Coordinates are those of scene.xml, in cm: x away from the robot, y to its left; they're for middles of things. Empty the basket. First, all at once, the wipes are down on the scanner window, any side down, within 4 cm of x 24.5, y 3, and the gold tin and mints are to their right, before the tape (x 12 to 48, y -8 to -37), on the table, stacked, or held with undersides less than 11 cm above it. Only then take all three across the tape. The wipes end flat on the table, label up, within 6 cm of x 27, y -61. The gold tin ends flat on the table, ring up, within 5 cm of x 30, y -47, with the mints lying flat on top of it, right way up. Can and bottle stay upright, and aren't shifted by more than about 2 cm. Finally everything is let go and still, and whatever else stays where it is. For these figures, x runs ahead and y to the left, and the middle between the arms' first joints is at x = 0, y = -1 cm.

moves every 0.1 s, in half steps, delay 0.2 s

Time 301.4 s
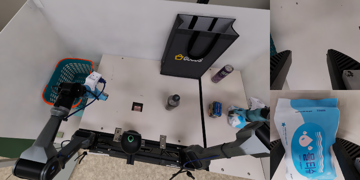C565 R664699296502599512595502469078 L452667322518592535589500455058

R500468500500500500513
R504428499
R508394499505500489500
R508376499507502481500
R510372497511504474500
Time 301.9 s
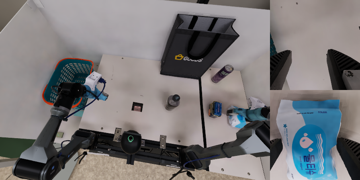C565 R663698297500599512595504470092 L452667322518592535589500455058

R510372497512506472500
R508406497509504479500
R507438495504504485500
R507462495501502490500
R507468493501502492500
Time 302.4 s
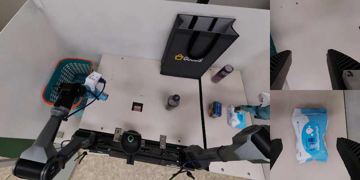C565 R664680298510598518595496469092 L452667322518592535589500455058

R507468493501502492500
R507468491501502492500
R507472493501502492500
R505482493
R503492495
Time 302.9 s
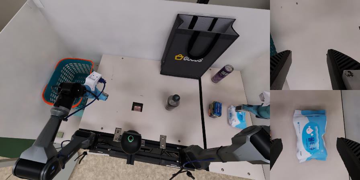C565 R664678298512598519595495469092 L452667322518592535589500455058

hold
hold
hold
hold
hold
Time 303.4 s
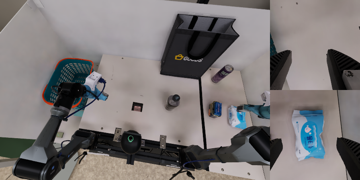C565 R664676297514597519595493469092 L452667322518592535589500455058

hold
hold
hold
hold
hold
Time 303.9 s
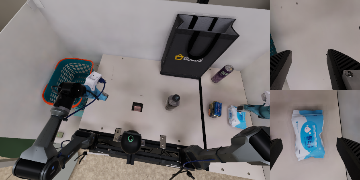C565 R664676297514597519595493468092 L452667322518592535589500455058

hold
hold
hold
